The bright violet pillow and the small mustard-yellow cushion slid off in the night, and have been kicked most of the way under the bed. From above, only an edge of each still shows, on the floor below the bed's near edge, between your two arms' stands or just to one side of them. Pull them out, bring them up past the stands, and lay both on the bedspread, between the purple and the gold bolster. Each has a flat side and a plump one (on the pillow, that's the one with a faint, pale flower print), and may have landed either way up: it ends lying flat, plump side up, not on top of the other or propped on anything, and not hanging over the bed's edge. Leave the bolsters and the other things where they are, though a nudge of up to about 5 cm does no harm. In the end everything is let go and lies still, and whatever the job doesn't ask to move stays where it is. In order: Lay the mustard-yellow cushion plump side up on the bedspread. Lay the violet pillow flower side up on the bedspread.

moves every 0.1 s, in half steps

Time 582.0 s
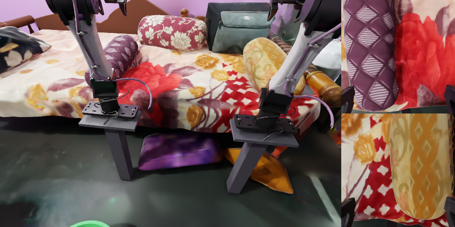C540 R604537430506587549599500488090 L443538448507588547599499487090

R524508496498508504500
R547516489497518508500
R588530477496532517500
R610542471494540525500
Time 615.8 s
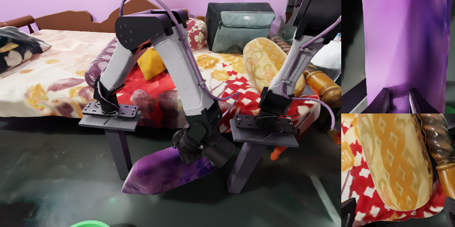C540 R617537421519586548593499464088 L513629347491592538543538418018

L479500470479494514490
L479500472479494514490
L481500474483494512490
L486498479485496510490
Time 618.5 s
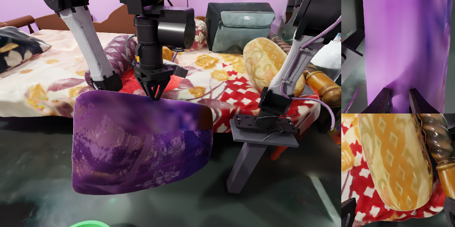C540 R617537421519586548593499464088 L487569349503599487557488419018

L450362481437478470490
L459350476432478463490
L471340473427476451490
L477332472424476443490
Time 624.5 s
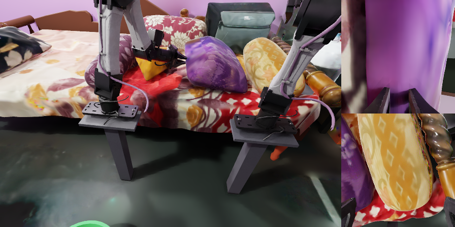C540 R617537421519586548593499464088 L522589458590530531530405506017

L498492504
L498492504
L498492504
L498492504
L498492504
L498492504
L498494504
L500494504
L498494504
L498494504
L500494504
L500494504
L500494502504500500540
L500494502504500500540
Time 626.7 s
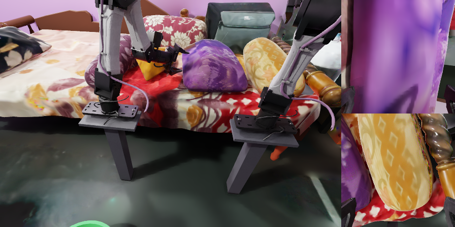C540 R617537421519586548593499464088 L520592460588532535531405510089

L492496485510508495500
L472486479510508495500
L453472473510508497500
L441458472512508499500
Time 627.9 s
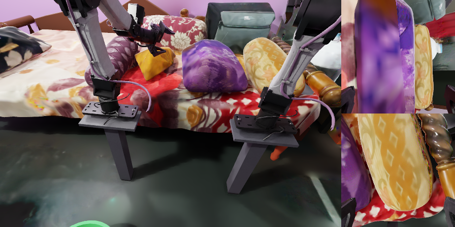C540 R617537421519586548593499464088 L498569463579537549545411495089

L439510494494496539500
L451512489493498533500
L472516485494502523500
L486514485495504515500
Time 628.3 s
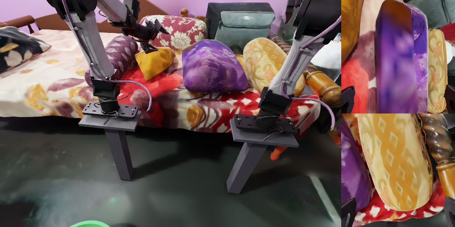C540 R617537421519586548593499464088 L491569464572547551556417498089

L495510486497504510500
L497504490499504506500
L499500492499504506500
L499496492500504504500
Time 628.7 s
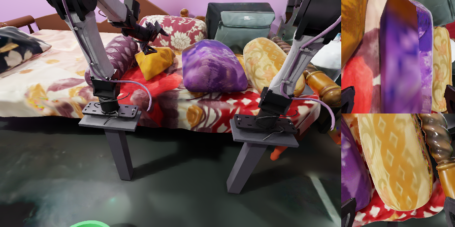C540 R617537421519586548593499464088 L491570463571550550558419499089

L499494494
L500494496
hold
hold
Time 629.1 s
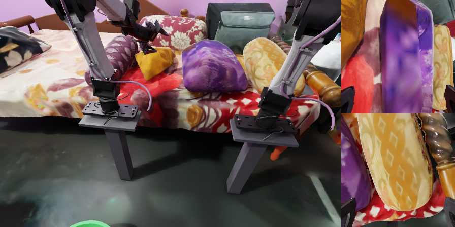C540 R617537421519586548593499464088 L490570462570550550559420497089

hold
hold
hold
hold
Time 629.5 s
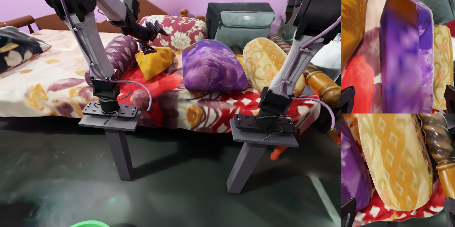C540 R617537421519586548593499464088 L490570462570551550559420498089

hold
hold
hold
hold
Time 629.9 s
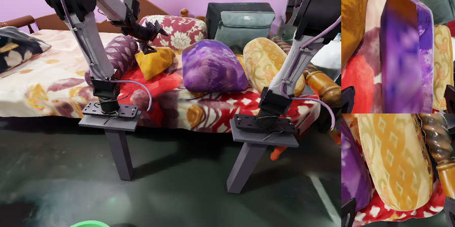C540 R617537421519586548593499464088 L490570462570551550559420498089

hold
hold
hold
hold
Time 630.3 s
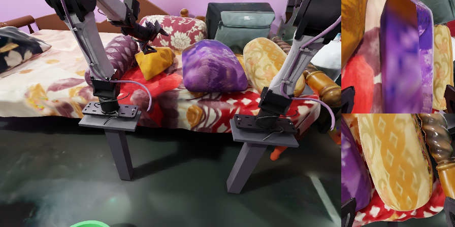C540 R617537421519586548593499464088 L490570462571551550559420498089

done
